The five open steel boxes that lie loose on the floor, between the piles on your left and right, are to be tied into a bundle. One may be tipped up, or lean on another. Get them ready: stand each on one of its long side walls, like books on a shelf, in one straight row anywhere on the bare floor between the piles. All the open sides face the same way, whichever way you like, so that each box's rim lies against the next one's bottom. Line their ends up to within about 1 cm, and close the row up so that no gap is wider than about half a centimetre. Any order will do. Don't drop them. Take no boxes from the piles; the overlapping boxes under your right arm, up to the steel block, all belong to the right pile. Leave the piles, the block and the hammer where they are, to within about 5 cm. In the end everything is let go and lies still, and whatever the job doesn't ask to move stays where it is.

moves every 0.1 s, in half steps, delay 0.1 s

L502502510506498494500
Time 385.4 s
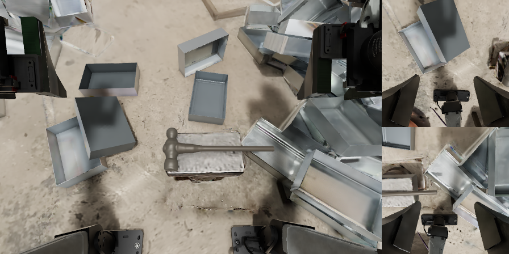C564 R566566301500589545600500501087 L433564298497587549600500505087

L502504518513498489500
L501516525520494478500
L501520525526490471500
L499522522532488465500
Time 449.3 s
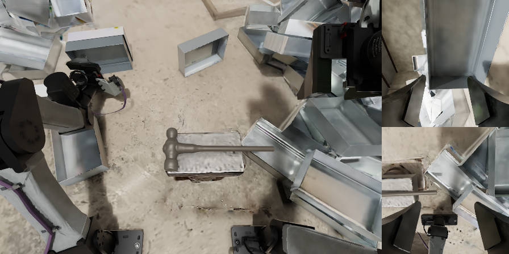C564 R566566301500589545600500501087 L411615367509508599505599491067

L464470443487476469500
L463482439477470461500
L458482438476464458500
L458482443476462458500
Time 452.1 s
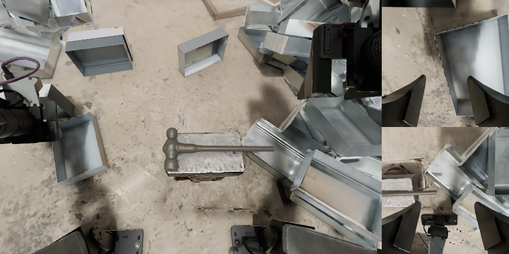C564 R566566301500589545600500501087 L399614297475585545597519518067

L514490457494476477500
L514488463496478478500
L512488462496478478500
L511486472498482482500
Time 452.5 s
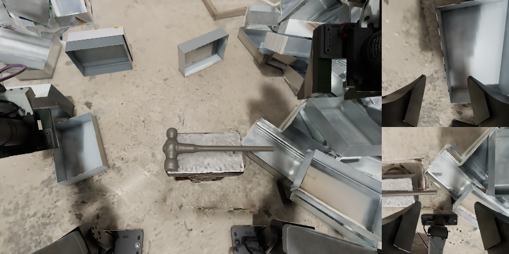C564 R566566301500589545600500501087 L400616289479591537595511528067

L511484479499486485500
L511484483500488487500
L508484482500486487500
L506484483500486487500
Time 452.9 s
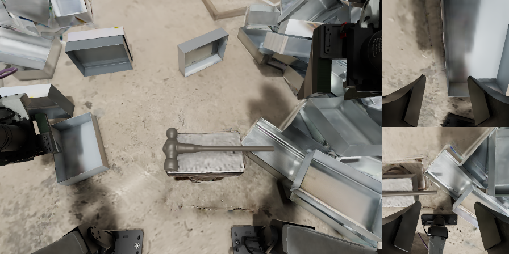C564 R566566301500589545600500501087 L401617286482593533594506534067

L506484487500488487500
L502484489500490489500
L500486489501490491500
L501488491501492491500
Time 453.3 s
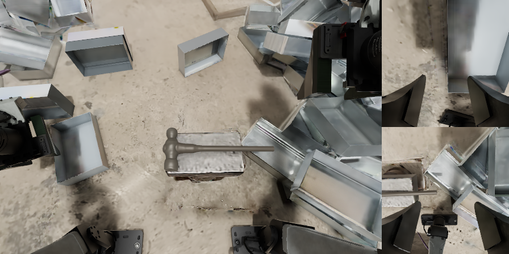C564 R566566301500589545600500501087 L401617283483594531592504538067

L505488496502494493500
L506488500502496493500
L507488502502496493500
L506488500502496493500
L506488500502496493500
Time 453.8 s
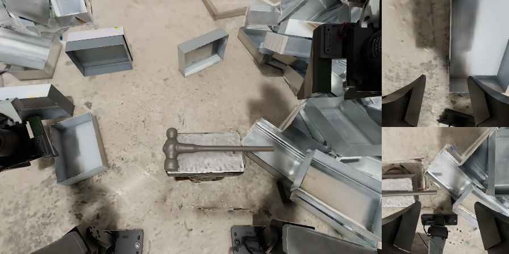C564 R566566301500589545600500501087 L400617282483594530592503540067

L504490501502496495500
L504494501
L503498501
L500498500
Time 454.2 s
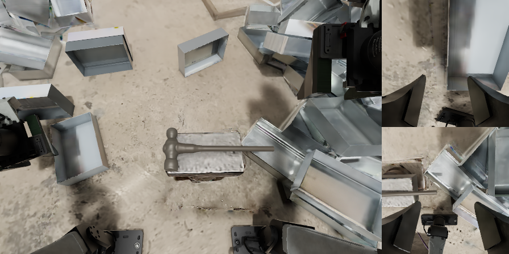C564 R566566301500589545600500501087 L401616283485594531591501541067

hold
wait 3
L491512512501500504500
L485522523505498507500
L482544528505498507500
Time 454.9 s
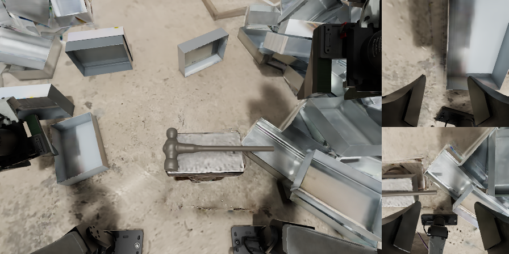C564 R566566301500589545600500501087 L401616283485594531591500542067

L479564535505500507500
L483580530
L488578526
L491562522
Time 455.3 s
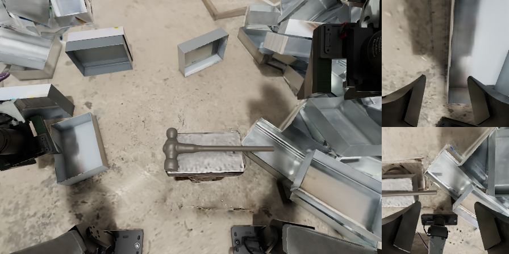C564 R566566301500589545600500501087 L398623286485594532590500543067

L492550520502502506500
L494544517
L498544511499502503500
L501542508
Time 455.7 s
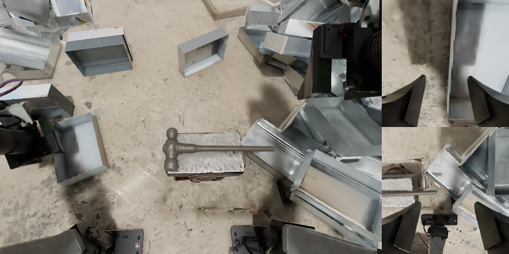C564 R566566301500589545600500501087 L397628288484593533590500543067

L504536505
L507534502496502501500
L508536499
L509540497493502498500
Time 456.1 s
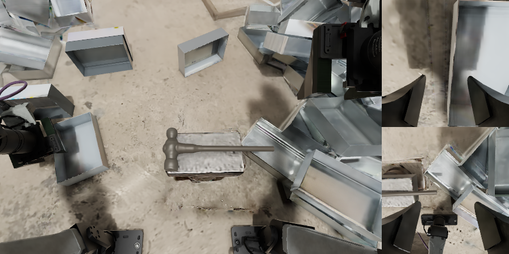C564 R566566301500589545600500501087 L396631289484593533590500543067

L511540494493502498500
L509532495494502500500
L509526497
L508522497
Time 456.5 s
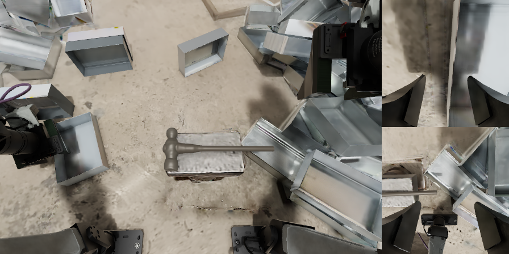C564 R566566301500589545600500501087 L397633289486594531590499543067

L509522495
L509522495
L509522495
L505518496
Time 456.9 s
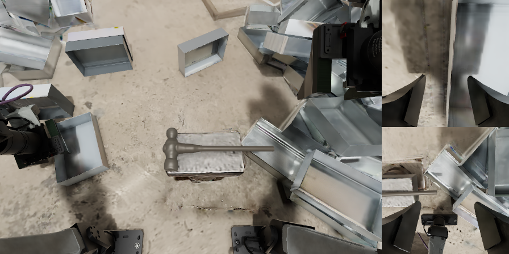C564 R566566301500589545600500501087 L398634289486594532590499543067

L499512498
L496506499
L497502499
hold
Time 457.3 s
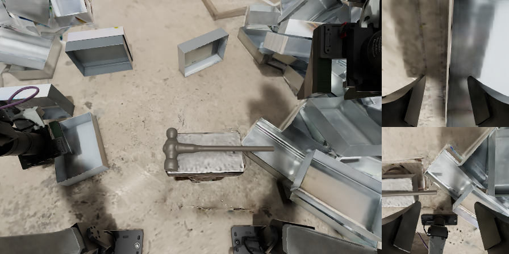C564 R566566301500589545600500501087 L398636289486594531591500542067

hold
hold
L502502495499500498460
L504502494497500497460
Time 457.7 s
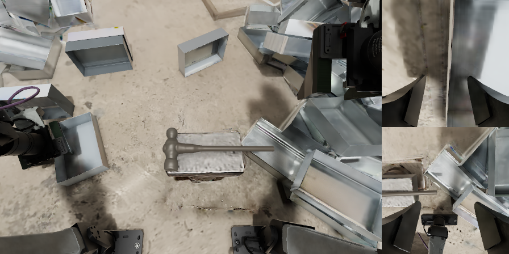C564 R566566301500589545600500501087 L398636289485594531591501542060

L509490488496500495460
L513478483494500494471
L515454477494500494478
L515430476494500496495
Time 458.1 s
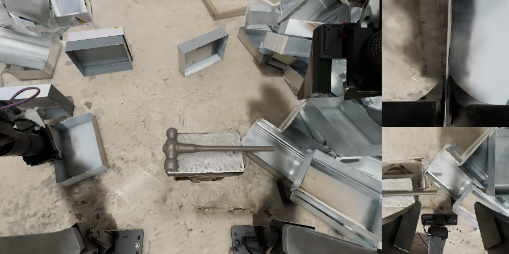C564 R566566301500589545600500501087 L399636289486594530591500542004

L507408485500500500500
L496392499508500505500
L490408512513502506500
L490428512513502506498
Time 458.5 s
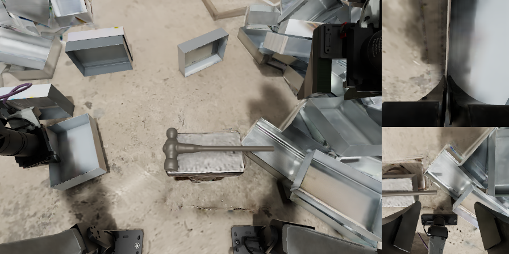C564 R566566301500589545600500501087 L400629285487596526590501543003

L495450508510502503498
L498458505507502502498
L496458508510502503498
L493456511510502505498
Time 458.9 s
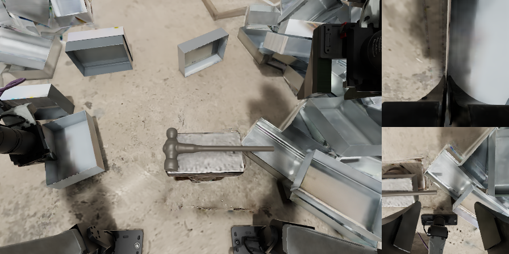C564 R566566301500589545600500501087 L400627285487596526590501543003

L494460513512502504498
L493470511510502503498
L498488507
hold
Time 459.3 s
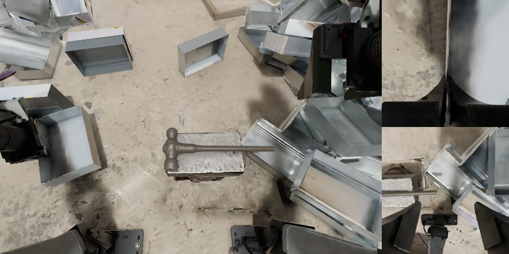C564 R566566301500589545600500501087 L399622287484594530590502543003

L504504501
L503504501
hold
hold
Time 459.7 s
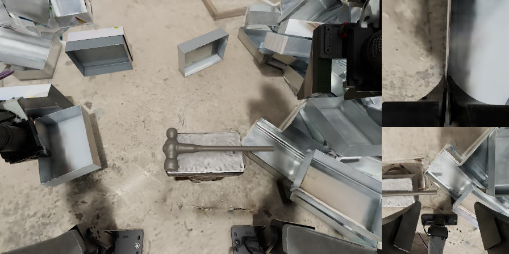C564 R566566301500589545600500501087 L399622287485594530591501542003

hold
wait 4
L502496495503508501498
L507488491507518502498
L509474488517528506498
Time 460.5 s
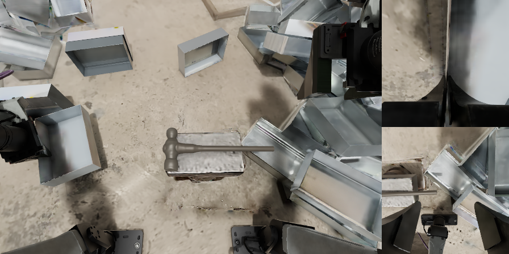C564 R566566301500589545600500501087 L399621287486594531591500541003

L512462485525534510498
L510454492531536516498
L504452505537536521498
L499452520540536524498
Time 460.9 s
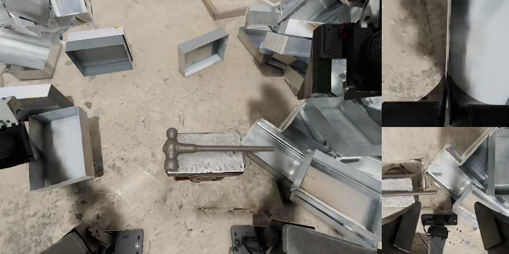C564 R566566301500589545600500501087 L400615284485589544596502529003

L492450531542534527498
L487444541541534530498
L485438548540532534498
L486436556537532538498
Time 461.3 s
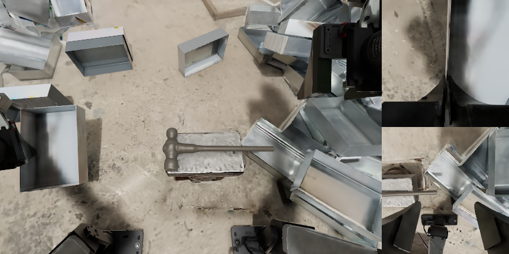C564 R566566301500589545600500501087 L399608285484578560598509515003

L488434560536530540498
L496434570531530544498
L503432578528530547498
L517432587526530548498
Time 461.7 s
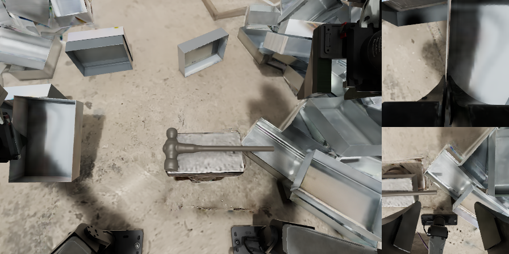C564 R566566301500589545600500501087 L398600292481567572597523504003

L519430587522526549498
L508440567519516542498
L508440567519512542498
L507434572522510543498
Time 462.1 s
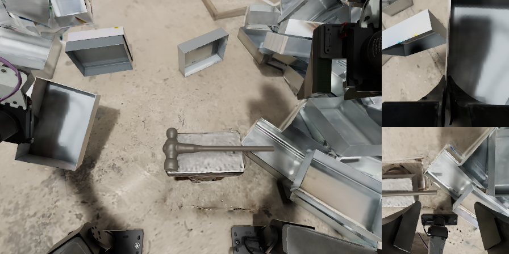C564 R566566301500589545600500501087 L405595302485560578592538488003

L511428577524512542498
L516422584526514542498
L512418587528514541498
L512414591530514540498
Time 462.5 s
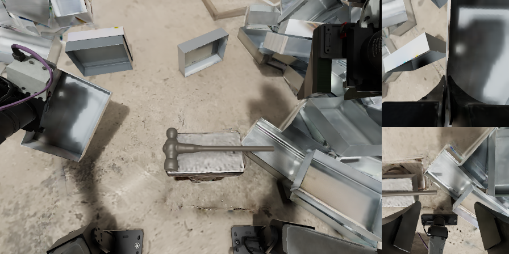C564 R566566301500589545600500501087 L412592310487556582584550479003

L513404600535516543498
L513396602537518544498
L510396597538516541498
L508392599541516543498
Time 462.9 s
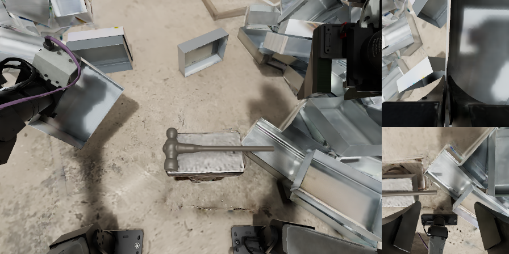C564 R566566301500589545600500501087 L417589319491552585575559471003

L508390604545518543498
L505396596544514539498
L506394600547516541498
L509390605551518541498
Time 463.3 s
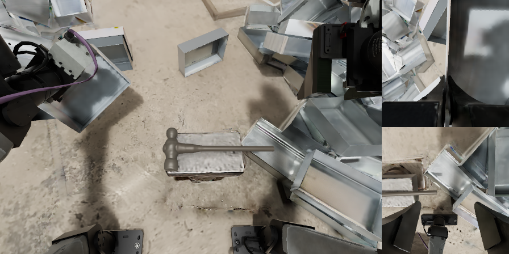C564 R566566301500589545600500501087 L421585331496545589561572467003

L507392595550516537498
L511394600555518540498
L517394605560520542498
L516396590555516535498
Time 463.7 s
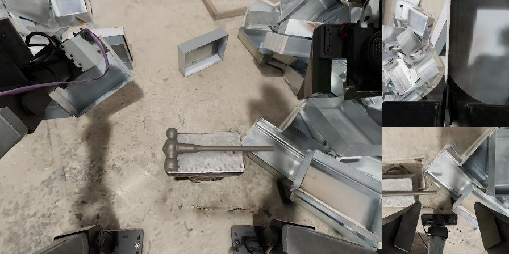C564 R566566301500589545600500501087 L422583340499538592549581467003

L518400591560516538498
L519400593566518540498
L523414598572520546498
L525432593573520550498
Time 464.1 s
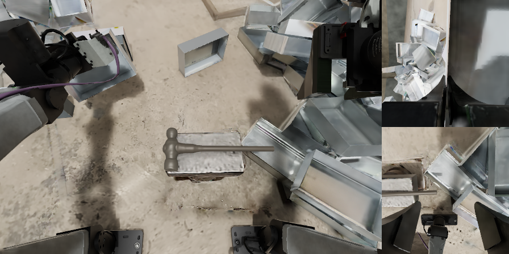C564 R566566301500589545600500501087 L424583353505526597533591474003

L520452573569518549498
L513464555565516549498
L508466533558512543498
L487470522547506536498
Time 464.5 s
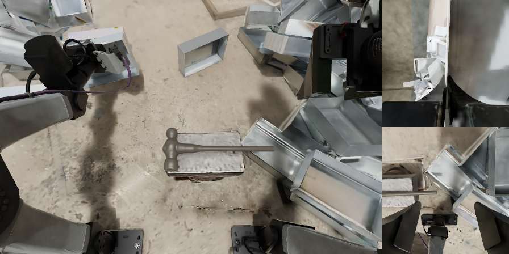C564 R566566301500589545600500501087 L426591365512513598514598486003

L468474516539502532498
L454470513536496528498
L458480519531494521498
L472486529528494513498
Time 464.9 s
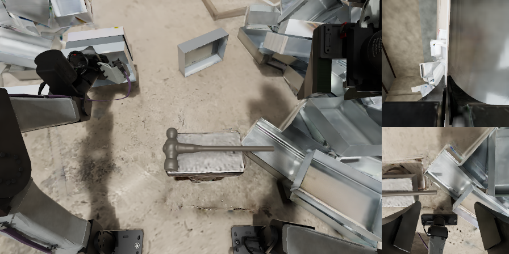C564 R566566301500589545600500501087 L422599367514510598504599489003

L490482536529496511498
L492472537532498512498
L494458530536498510498
L494458525534496511498
